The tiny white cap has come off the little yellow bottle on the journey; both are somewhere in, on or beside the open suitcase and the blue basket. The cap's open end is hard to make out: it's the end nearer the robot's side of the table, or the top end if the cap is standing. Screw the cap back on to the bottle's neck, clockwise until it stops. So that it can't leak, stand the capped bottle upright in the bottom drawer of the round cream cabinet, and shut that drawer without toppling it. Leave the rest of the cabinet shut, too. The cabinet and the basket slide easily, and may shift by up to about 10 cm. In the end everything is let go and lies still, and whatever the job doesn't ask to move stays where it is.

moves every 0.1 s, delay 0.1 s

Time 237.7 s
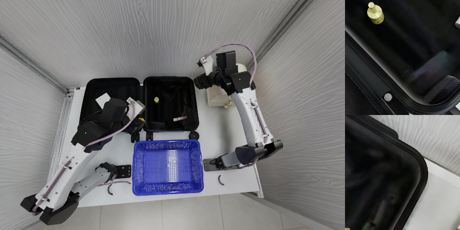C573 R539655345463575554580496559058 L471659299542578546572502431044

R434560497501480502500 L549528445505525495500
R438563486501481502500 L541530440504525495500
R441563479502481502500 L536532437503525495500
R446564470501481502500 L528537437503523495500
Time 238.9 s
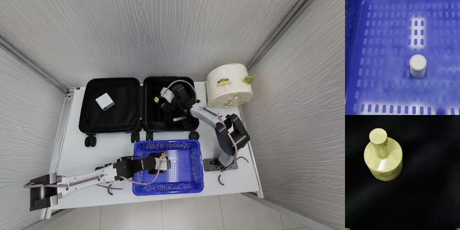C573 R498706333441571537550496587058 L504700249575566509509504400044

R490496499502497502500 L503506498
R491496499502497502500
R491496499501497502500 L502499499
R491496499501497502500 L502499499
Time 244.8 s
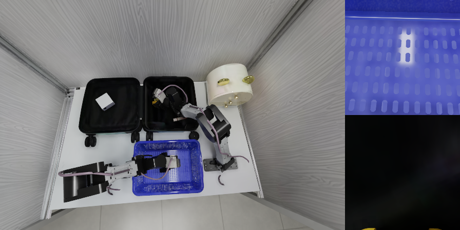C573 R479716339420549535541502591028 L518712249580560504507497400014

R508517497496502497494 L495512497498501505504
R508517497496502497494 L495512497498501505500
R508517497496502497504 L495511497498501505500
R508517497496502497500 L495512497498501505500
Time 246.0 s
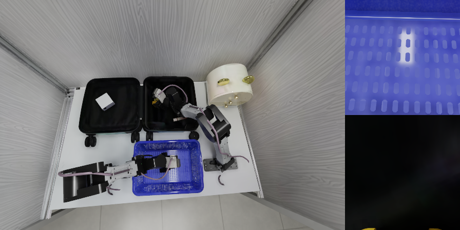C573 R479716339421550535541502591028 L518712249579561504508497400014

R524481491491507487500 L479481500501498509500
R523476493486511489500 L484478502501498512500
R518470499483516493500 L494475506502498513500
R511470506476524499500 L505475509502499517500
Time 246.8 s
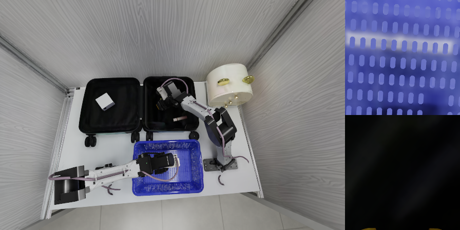C573 R489712331444581517570535563028 L504711248535594500512495401014

R503480505465541503500 L496488508501503532500
R503481504466543501500 L494487508501505533500
R502480503466543500500 L491487508500506534500
R503481502467544498500 L493493507500506530500
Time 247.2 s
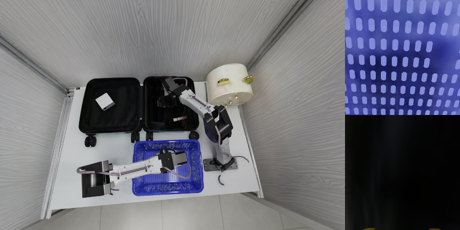C573 R492711330455589503589545512028 L497710248488599496512497401014

R503483501468545497500 L496500508500506526500
R504485499470545495500 L501511507501505516500
R505487498470546493500 L504519506502505507500
R505489498472544491500 L505517505502504501500
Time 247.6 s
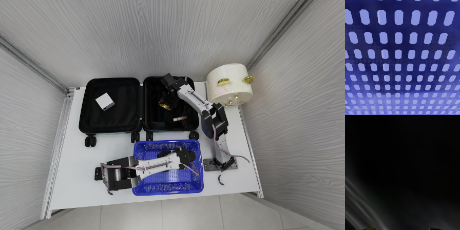C573 R495710327464592488587529459028 L493713249459591494509498400014

R505491499474543490500 L504514504501503500500
R502501501482533492500 L500511503
R500509504488525496500 L498510502
R498512505494515499500 L498506502
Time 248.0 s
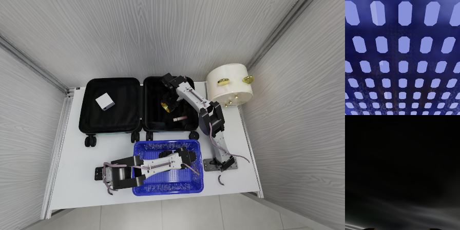C573 R498713325470592476566502425028 L495717249459591496508499400014

R499512505498509500500 L498504502
R501509503499505501500 L498504502
R501505502500503501500 L498503502
R502505501 L498503502
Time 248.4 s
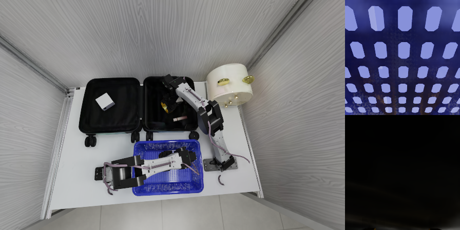C573 R497716325467591474559499420028 L495718249459591496508499400014

R504505501 L498503502
R505505502502502498500 L498504502
R506505502502502497500 L499504502
R506505502502501497500 L498503502
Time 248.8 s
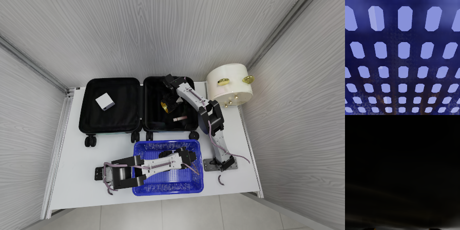C573 R497716326464590474558499419028 L495718249459591496508499400014

R506505502502501497500 L498503502
R506505502502501497500 L499504502
R506505502502501497500 L499504502
R506505502502501497500 L498504502
R506505502502501497500 L498503502
R506505502502501497500 L498503502
R506505502502501497500 L498504502
R506505502502501497500 L498504502
R506505502502501497500 L498503502
R506505502502501497500 L498503502
R506505502502501497500 L498504502
R506505502502501497500 L498503502
R506505502502501497500 L498503502
R506505502502501497500 L498504502
R506505502502501497500 L498504502
R506505502502501497500 L498503502
R506505502502501497500 L498503502
R506505502502501497500 L498504502
R506505502502501497500 L498504502
R506505502502501497500 L498503502
R503502501501501498530 L499502501500501501529
R500500500500500500530 L500501500500500500529
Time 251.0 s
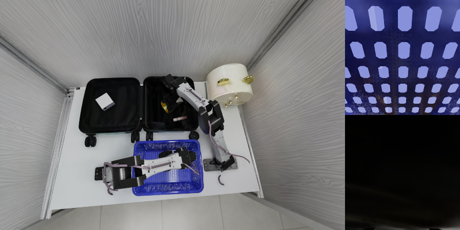C573 R497716326464590474558499419035 L495718249459591496508499400020

R500500501500500500516 L501501501500500500516
hold
R503494505 L505494502
R506487507 L508487502
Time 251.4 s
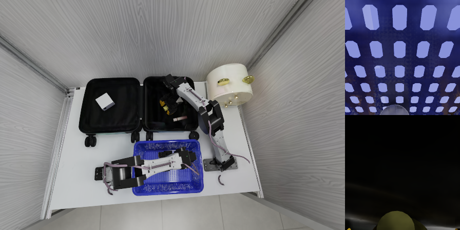C573 R497716325464589473558499419057 L495718249459591496508499400041

R511468512503500501500 L517468504501500496500
R513449518507499503500 L525454506502500491500
R515429522512499508494 L526441510503498482511
R515416521516499511494 L524432514505497475511
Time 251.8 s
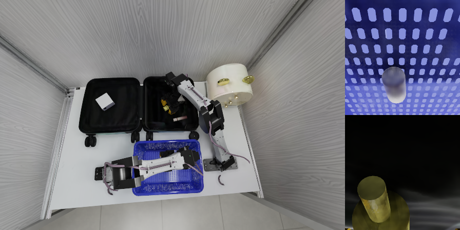C573 R500710325466589470558494419056 L498709250460591496508499400044

R517403515520498514491 L520430522506495470511
R518390512524497517494 L518434532506492469507
R526389509528495518492 L515452546504489472500
R534396508529494518494 L516465555504488475500
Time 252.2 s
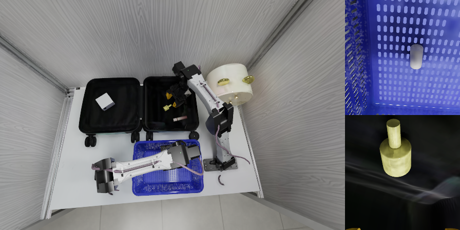C573 R507689329459589480558508419044 L504689257487599500514502401058

R545408505531493516495 L512476565504488479500
R553418502533491514500 L510480571504488480500
R561429498536490511500 L505481576505488480500
R565437497540488509500 L500483579506488481500
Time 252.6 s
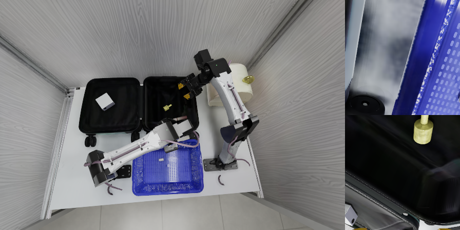C573 R522664332446584502556537426038 L507683279508600505532502405058

R570448492544487503500 L493486579507489483500
R573455488548486499500 L488488580508489485500
R573463480550485492500 L484499573508491487500
R571469474551485487500 L483508568508492489500
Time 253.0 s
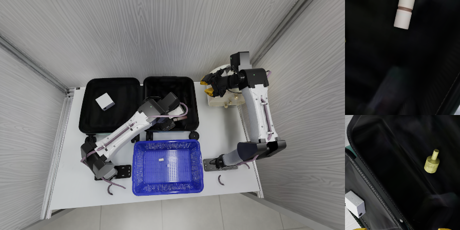C573 R548651332443576531558565450038 L503680307524596517549503413058

R564476468550486480500 L483528551506495492500
R559482464550486475500 L482548537503497495500
R552491463546487470500 L486562521
R546498465543489466500 L490564512498500499500
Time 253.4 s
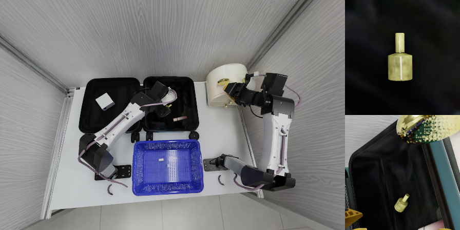C573 R572648324452563561572568486038 L497688326533590529557506418058

R538509472538490465500 L496551506497501499500
R534518477533491465500 L500537504497502499500
R529530484526492467500 L501518505
R525537489522494469500 L499507504
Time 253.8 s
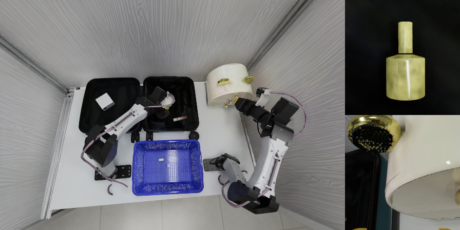C573 R588655316468550581591541510038 L497705328533590528557504418058

R520545494518495473500 L497502503
R516551496514496476500 L497501503
R508558496510497482500 L497501504
R503563495508498486500 L497501504
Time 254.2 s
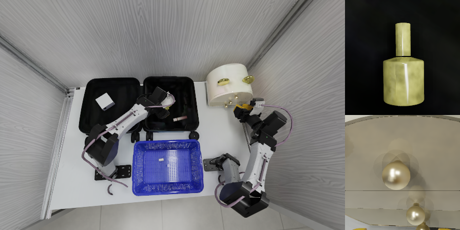C573 R596674316478542588597514518038 L497706328533590527556504417058

R496563492506499489500 L497501504
R492563489503500492500 L497501504
R492546497501501495500 L497501504
R492530507500501496500 L498501503
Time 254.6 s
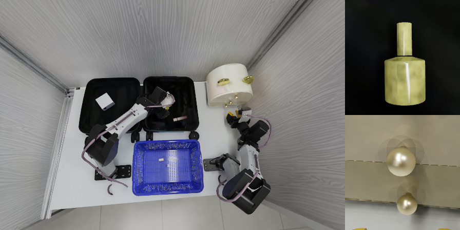C573 R595693314481538591598503519038 L497706328534590527556504417058

R496511508501501497500
R499503503
R501497500502502498500
R500494500503501498500
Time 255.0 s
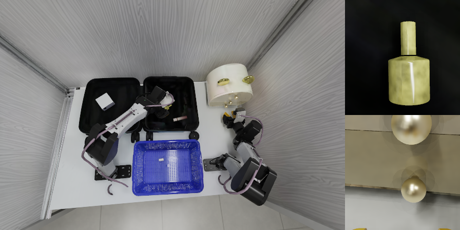C573 R593702315482540590598501520038 L496706328534590527556503417058

R500495500503501499500
R500494500503501499500
R500495500
R499495500
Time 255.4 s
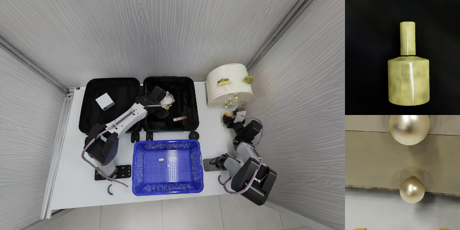C573 R593702316482540590598501519038 L496706328534590527556503417058

R499494500502500498500
R499494500502500498500
R500494500503500498500
R500492501503500498500
R500493501503500498500
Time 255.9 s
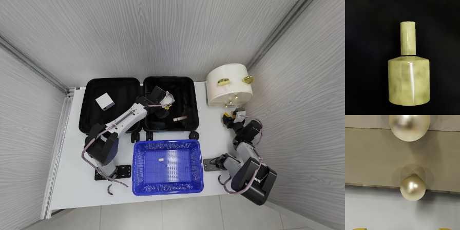C573 R593703315482540590598502519038 L496706328534590527556503417058

R500492501503500498500
R500492501503500498500
R500492501503500498500
R500492501503500498500
R500492501503500498500
R500493501503500498500
R500494501503500498500
R500497500
R500497500
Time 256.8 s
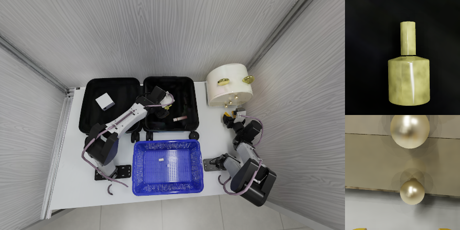C573 R593701316482539590598500519038 L496706328534590527556503417058

R499498500
R499498500
R500498500
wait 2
R503504515
R507510531502500499500
R504518533
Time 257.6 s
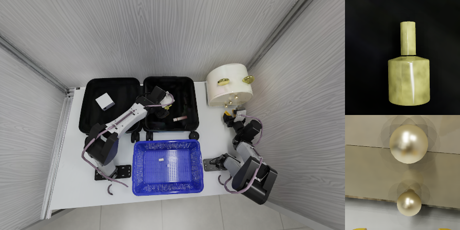C573 R594701318482536591598498520038 L496706328534590527556503417058

R502513532
R501505528
R501504527
R503501519
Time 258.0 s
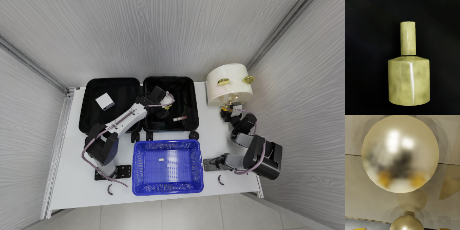C573 R593707326481538590598499521038 L496706328534590527556503417058

R504499512
R505495509502502499495
R505494509502501499495
R504494508502500499494
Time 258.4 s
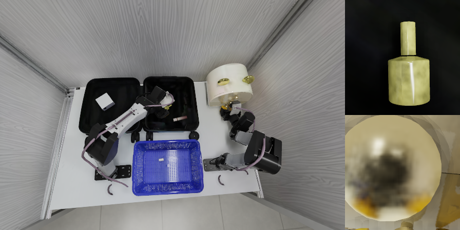C573 R593709329482539590598499520035 L496706328534590527556503417058

R503494508502500499494
R503494508502500500494
R503495508502500500494
R503495508502500500494
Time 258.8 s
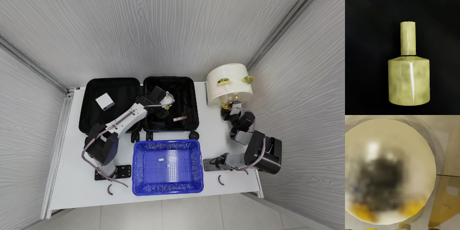C573 R593708329483539590598499519026 L496706328534590527556503417058

R502495508502500500494
R502494507502500500494
R502494507502500500494
R502494507502500500495
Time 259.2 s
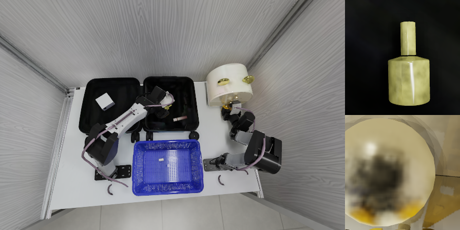C573 R593709329483539590598499519021 L496706328534590527556503417058

R502494507502500500495
R500497493500499500507
R498500478497498500500
R499501463494498499500
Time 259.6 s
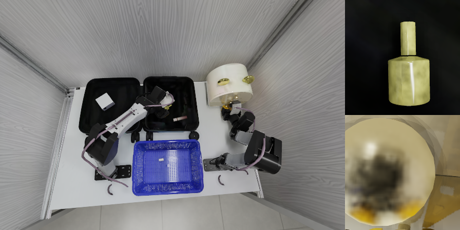C573 R593709328483540590598499519021 L496706328534590527556503417058

R497501453494497499500
R498501451494497498500
R498501452494496497500
R498502454495496496500
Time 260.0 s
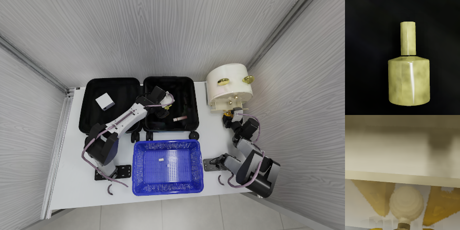C573 R593709314483550585598503518021 L496706328534590527556503417058

R498502455496495495500
R499499465498495495500
R500497475500495494500
R500496488502495494500
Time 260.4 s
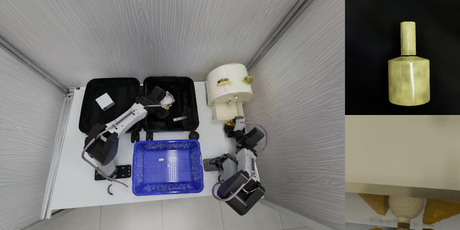C573 R594709300483557580598505517021 L496706328534590527556503417058

R499496496503495495500
R499496499503496496500
R499496500503496496500
R499496500503497497500
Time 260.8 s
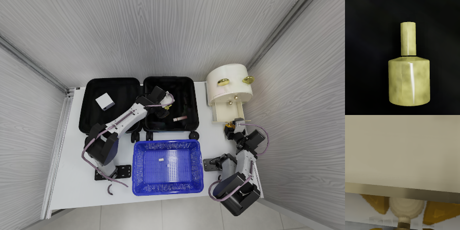C573 R594709298483558580598503519021 L496706328534590527556503417058

R499496500503497497500
R499496500503497497500
R499496500503497497500
R499496500503497497500
R499496500503497497500
R499497500503497497500
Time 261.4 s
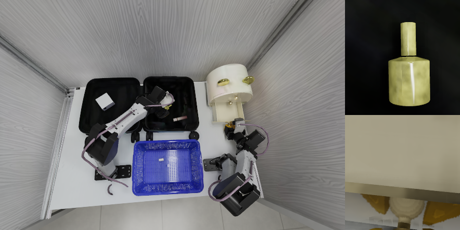C573 R594709298483558580598502519021 L496706328534590527556503417058

R499497501502498498500
R499498501
R498498500
R499498500
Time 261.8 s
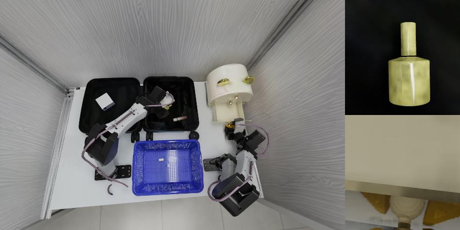C573 R594709298484558580598500520021 L496706328534590527556503417058

R499500500500500502519
R499502501499501503519
R499502500498502504510
R500503500498503504500
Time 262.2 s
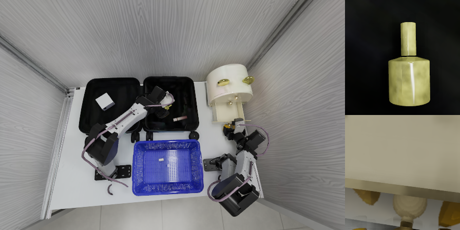C573 R594709298483557580598499521039 L496706328534590527556503417058

R503500496498503503500
R504498491497503503500
R504485486498501503500
R506470485500499501500
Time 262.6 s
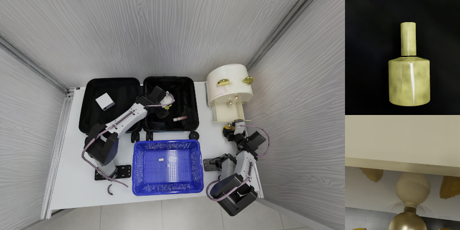C573 R594709295482559578598504519039 L496706328534590527556503417058

R500453493501494499500
R492444501500490498500
R480447510497485499500
R469457515492481501500
